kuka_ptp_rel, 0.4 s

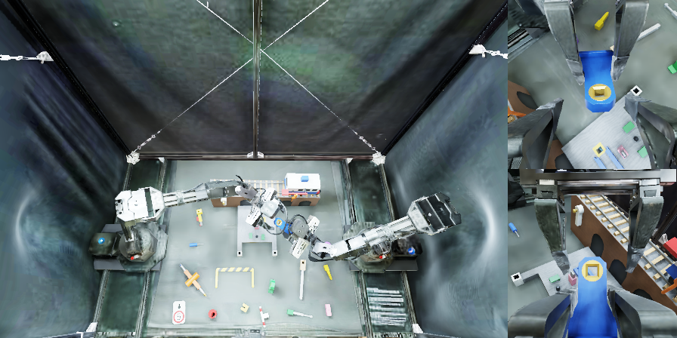R joints 18 -18 46 -71 49 93, 41 -109 195, 53 66 -53, 82 -55 14, 29. L joints 18 15 -2 -45 46 77, 67 -81 197, -32 -67 -67, -82 55 -15, 62. Camera -228 7 1228, 44 0 -90, 0 -100 0

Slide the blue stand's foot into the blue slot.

R: GRIP(16.7)
L: PTP_REL {A1 0.09, A2 -0.05, A3 0.14, A4 -0.09, A5 -0.01, A6 0.16}
L: GRIP(63.0)
